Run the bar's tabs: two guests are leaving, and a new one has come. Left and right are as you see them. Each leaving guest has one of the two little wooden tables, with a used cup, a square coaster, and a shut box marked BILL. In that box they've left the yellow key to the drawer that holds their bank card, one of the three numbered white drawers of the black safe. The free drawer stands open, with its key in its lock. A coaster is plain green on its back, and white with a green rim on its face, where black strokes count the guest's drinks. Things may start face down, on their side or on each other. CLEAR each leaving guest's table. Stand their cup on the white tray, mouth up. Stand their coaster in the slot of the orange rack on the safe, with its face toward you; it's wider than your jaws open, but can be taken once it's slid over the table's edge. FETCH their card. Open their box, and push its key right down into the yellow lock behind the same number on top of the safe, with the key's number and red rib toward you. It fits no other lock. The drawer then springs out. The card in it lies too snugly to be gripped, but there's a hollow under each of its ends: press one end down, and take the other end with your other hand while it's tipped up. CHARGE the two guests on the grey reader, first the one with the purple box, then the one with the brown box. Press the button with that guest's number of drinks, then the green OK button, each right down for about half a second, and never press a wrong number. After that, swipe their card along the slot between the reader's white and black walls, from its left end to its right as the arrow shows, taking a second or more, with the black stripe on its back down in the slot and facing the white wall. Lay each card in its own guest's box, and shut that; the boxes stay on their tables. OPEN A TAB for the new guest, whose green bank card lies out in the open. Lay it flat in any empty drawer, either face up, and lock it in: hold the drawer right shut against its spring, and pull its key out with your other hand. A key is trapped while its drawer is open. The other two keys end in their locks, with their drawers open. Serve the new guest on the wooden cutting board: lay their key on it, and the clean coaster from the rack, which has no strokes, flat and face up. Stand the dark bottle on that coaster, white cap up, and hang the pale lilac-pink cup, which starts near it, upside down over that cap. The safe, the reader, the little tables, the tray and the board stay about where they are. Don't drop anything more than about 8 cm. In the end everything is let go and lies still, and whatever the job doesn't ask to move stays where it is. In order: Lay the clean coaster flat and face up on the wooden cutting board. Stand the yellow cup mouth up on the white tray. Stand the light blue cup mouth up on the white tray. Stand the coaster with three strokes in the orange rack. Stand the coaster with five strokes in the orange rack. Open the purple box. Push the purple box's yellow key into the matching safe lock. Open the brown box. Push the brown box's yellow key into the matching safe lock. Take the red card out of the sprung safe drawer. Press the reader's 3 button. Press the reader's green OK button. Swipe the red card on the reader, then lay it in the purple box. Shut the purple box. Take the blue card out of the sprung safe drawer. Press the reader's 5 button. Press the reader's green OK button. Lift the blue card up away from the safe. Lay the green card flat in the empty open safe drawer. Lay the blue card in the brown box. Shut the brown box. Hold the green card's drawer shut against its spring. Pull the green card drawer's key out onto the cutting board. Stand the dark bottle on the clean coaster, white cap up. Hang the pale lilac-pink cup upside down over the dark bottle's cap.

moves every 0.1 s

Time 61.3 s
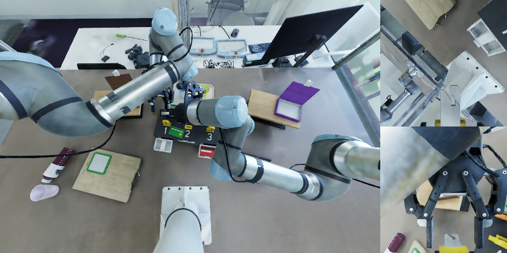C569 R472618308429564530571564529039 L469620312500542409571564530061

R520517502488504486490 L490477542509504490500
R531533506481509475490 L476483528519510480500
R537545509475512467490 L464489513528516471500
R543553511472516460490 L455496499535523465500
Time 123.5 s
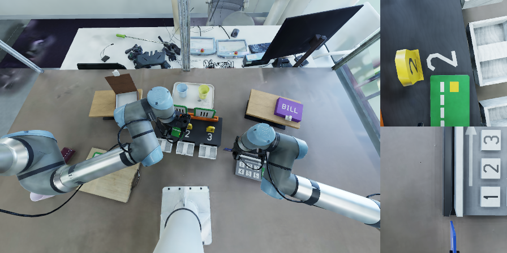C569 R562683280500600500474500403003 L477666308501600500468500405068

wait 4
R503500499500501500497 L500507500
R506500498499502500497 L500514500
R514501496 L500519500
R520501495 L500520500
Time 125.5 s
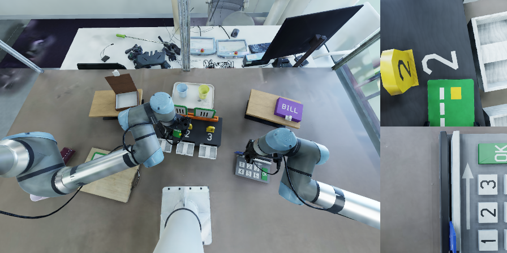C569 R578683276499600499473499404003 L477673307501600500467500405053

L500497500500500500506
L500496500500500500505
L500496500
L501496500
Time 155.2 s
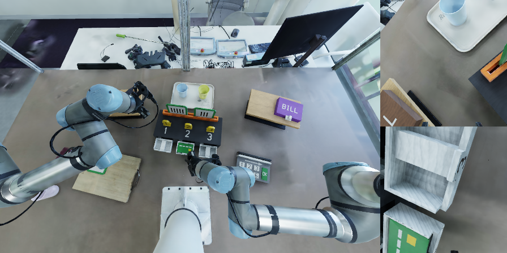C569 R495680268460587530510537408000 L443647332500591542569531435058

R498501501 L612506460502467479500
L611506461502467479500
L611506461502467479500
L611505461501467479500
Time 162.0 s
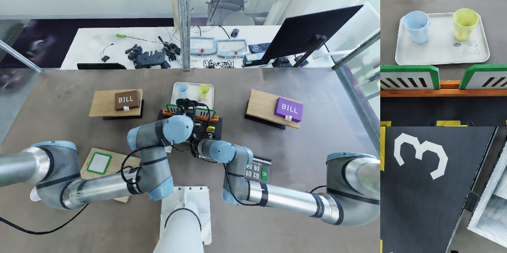C569 R498680290460587530510536407000 L499651315508588546599500484038

R501499503 L500496501
R501499503 L500497501
R501499503 L500498501
R501499503 L500498501
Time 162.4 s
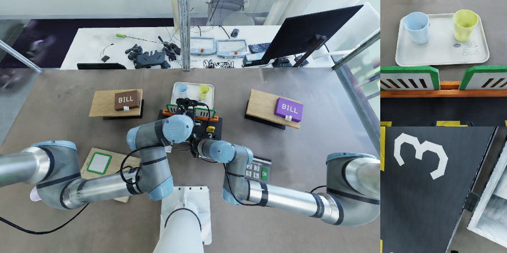C569 R498680290460587530510536407000 L499650315508588546599500484038

R501499503
R501499503
R501499503
R501499503
R501499503
R499497490 L488484495
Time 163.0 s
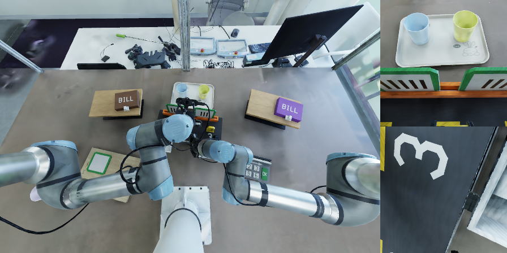C569 R498680290460587530510536407000 L499650315508588546599499484038

R497494478 L475467491
R503485467 L458461482495500501490
R508477457 L444462476491500503490
R526460456 L430478465481501505490
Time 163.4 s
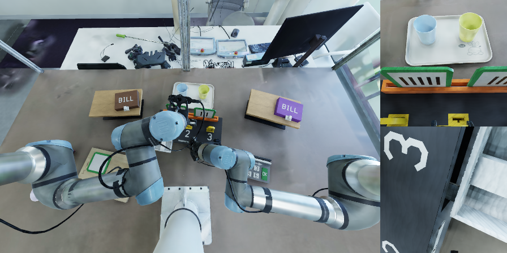C569 R498678286460586531510537408000 L493643312508589545599499484038

R541444458 L419495457473501506490
R552435461 L411509450465501508490
R557430464 L406518445461501508490
R550440471 L404523443458501509490
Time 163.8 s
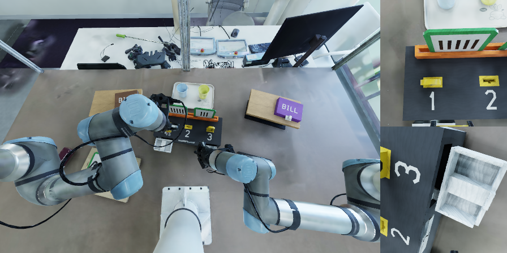C569 R509663275460586531510537408000 L470642301502598519599502483038

R541451477 L403525441457501508490
R527467484 L403525441456501508490
R517480490 L403525441456501508490
R509489494 L403525441455501507490
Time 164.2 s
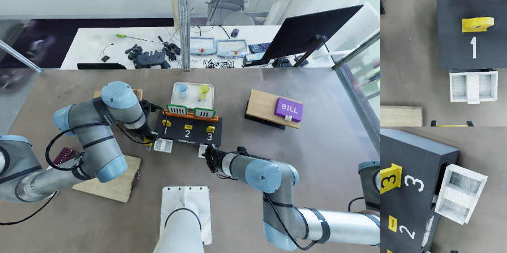C569 R517654271460586531510537408000 L450648288495599487598503481038

R505495496 L403525442455501507490
R502498497 L404527442456500507490
R501499498 L406528443458500506490
R501500498 L415535446463500505490
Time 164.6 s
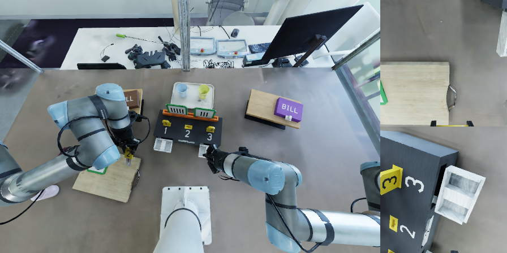C569 R518653271460586531510537408000 L424655273487585449598502478038

L422542448469500504490
L435554451477499503490
L446565454485499502490
L457571457491500502490
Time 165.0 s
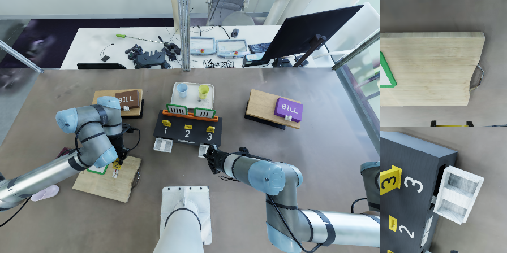C569 R518653270460586530510537408000 L409665263485573433598500478038

L464575460495500501490
L474564470
L482553479
L489541487
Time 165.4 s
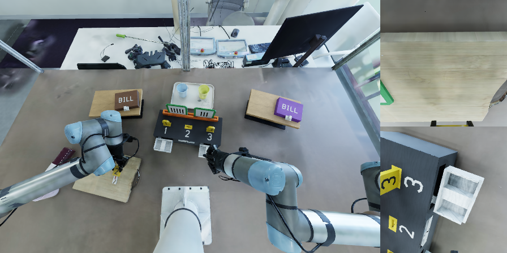C569 R518653270460586530510537408000 L401683254485570430598499478038

L494532493
L496522496
L498514497
L498508498
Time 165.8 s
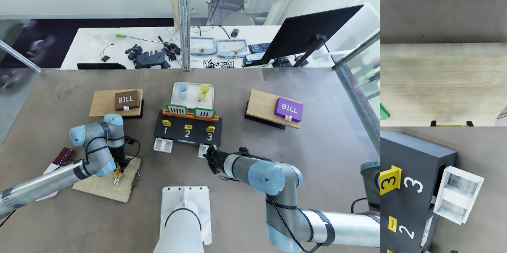C569 R518653270460587530510537408000 L400688253485570430598499478038

L499505498
L499503498
L499502498
L499502498
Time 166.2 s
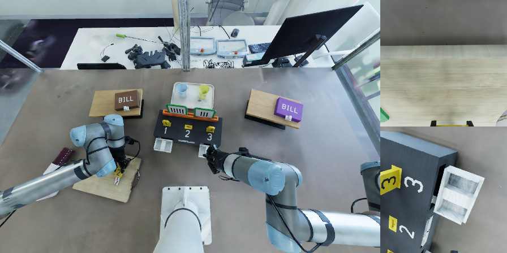C569 R518653270460586530510537408000 L400689253485570430598499478038

L499501499
hold
hold
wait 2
L500500500500500500519
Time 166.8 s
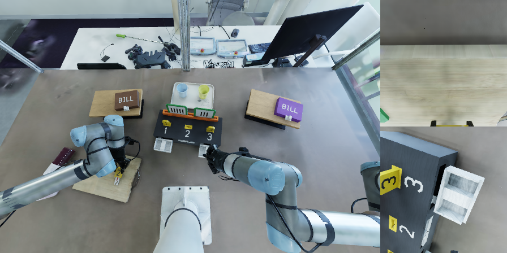C569 R518653270460586530510537408000 L400689253485570430598500478038

L500500500500500500519
L500482500500500500519
L500464500500500500519
L496450501502497502517
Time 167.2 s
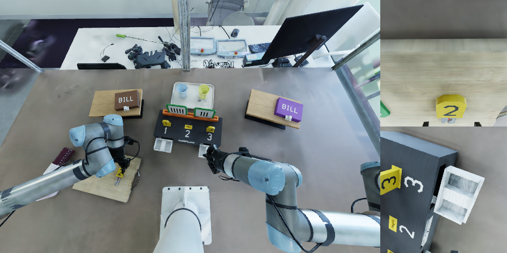C569 R518653270460586530510537408000 L400686253485569430598500478056

L492442502504495504500
L472452504513481514530
L454463506521469523530
L435477507528454531530
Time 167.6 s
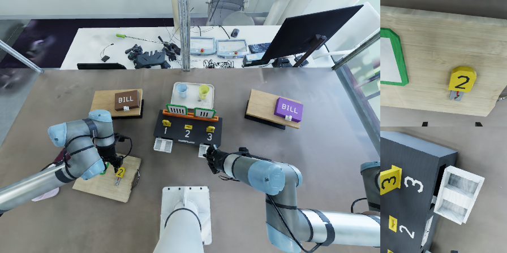C569 R518653270460586530510537408000 L394675253486574434599511491064

L422487509533442535529
L414493510535433535517
L408496510537426534500
L403497511537419531500
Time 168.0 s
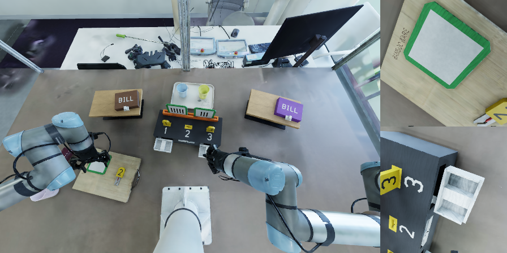C569 R518653270460586530510537408000 L377673255491586450586532539087

L398498511538413528500
L393497512538406524500
L388497512539400520500
L384496512538394514500
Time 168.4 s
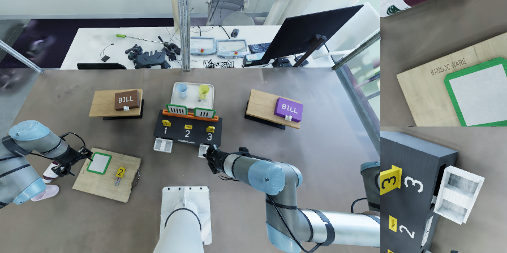C569 R518653270460586530510537408000 L361674257495594466554531579087

L378495512538388509500
L374494512536383502500
L370493512536379495500
L369492511534378488500
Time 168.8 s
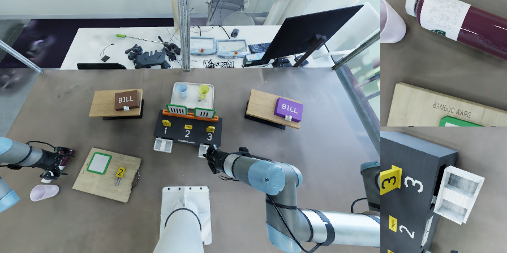C569 R518653270460586530510537408000 L342675260501599487498513599087

L369491510533379481500
L381489508529391479500
L394488506526403477500
L413487503521421479500
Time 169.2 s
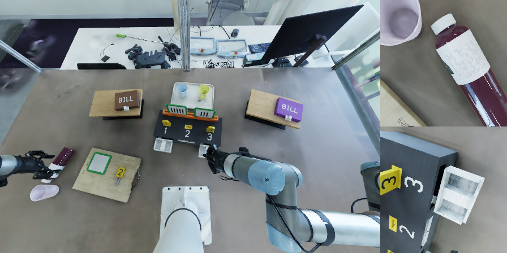C569 R518653270460586530510537408000 L320676263507599513434495575087

L433487501516439482500
L453489499511457486500
L472492499507475491500
L486495499504487495500
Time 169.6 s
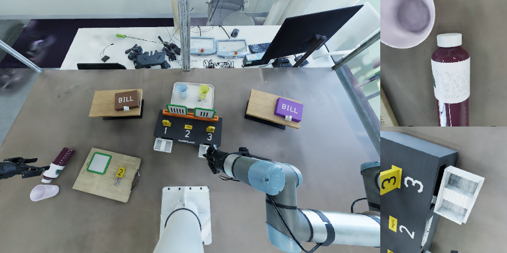C569 R518653270460586530510537408000 L308673264511596527410499543087

L493497500502494497500
L497498500501497499500
hold
hold
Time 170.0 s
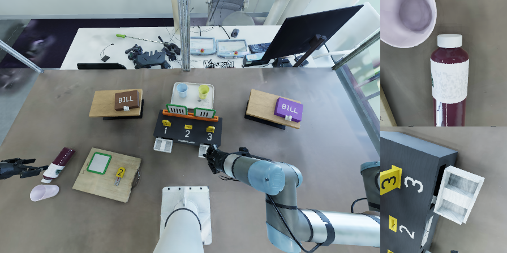C569 R518653270460586530510537408000 L306673263512595529408500538087

hold
hold
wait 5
L499520498
L497539496
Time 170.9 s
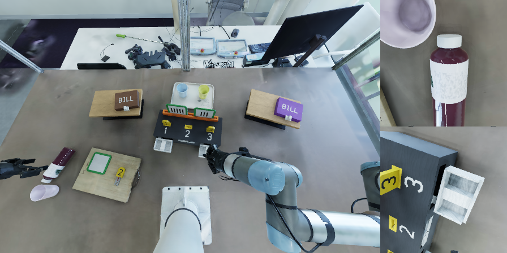C569 R518653270460586530510537408000 L306674263511595529408499538087

L497551496
L498557497
L500553500
L502548503
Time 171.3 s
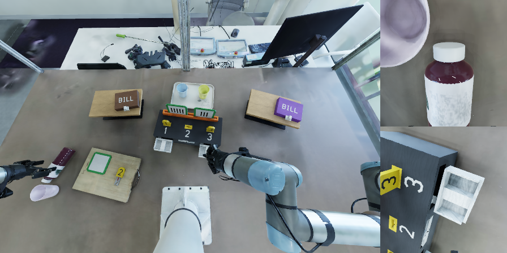C569 R518653270460586530510537408000 L305685262511595529408499538087

L503540504
L503535505
L503524504
L502516503
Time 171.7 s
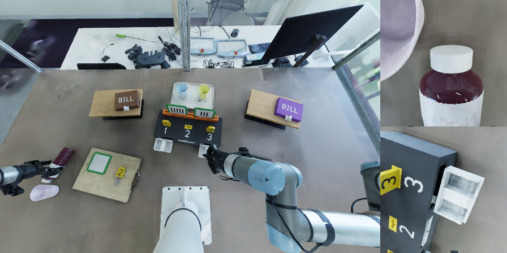C569 R518653270460586530510537408000 L305695263511595529408499538087

L502509502500499499460
L501505501500499499460
L501503501500499499460
L501502501
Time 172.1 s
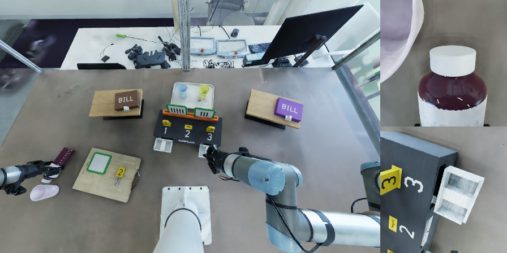C569 R518653270460586530510537408000 L305696264512595529407500538068

L501501501500500499460
L501500501500500500460
L501500500500500500460
L501500500500500500460
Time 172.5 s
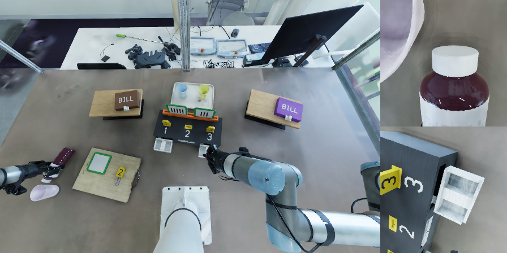C569 R518653270460586530510537408000 L306696264512595529407500537060

hold
L502484503
L503468505
L505453507500501501490
L504443508501501503490
L512446507501506510490
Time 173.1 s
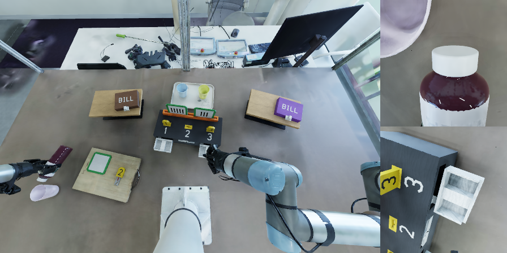C569 R518653270460586530510537408000 L307687265512595529407500538060

L519450506502511517490
L530460503502518527490
L538467502501523536490
L544472500499527542490
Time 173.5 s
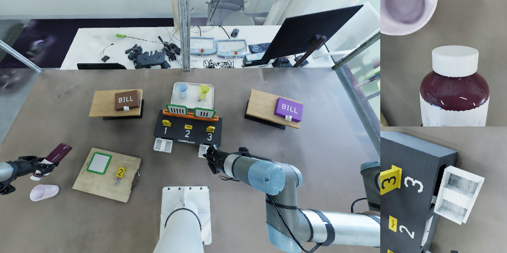C569 R518653270460586530510537408000 L312679267500595530413485546060

L547475499496529546490
L549475499493530547490
L550475498490530548490
L550475498486529548490
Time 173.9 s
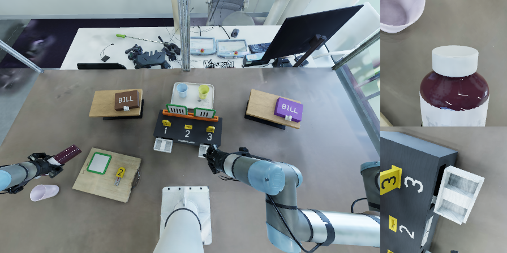C569 R518653270460586530510537408000 L325673267467590530441456568060

L552474499483528548490
L552474499480527548490
L552473499477525548490
L554473499474523549490
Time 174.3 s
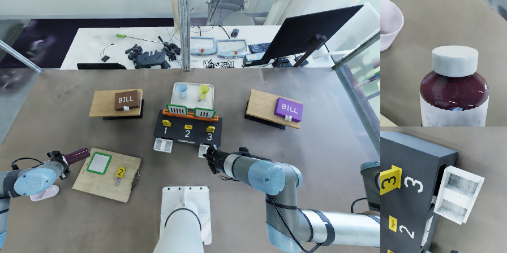C569 R518653270460586530510537408000 L337669267442577528475451583060

L555472499471522549490
L556471499467519549490
L558470499465517550490
L555473499465513547490
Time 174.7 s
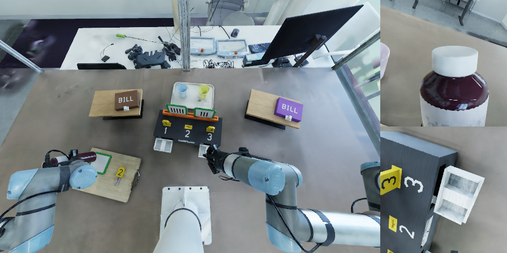C569 R518653270460586530510537408000 L349664266420556523505468595060

L552477499466510543490
L540490499473506532490
L528503499481503522490
L517514499488502513490
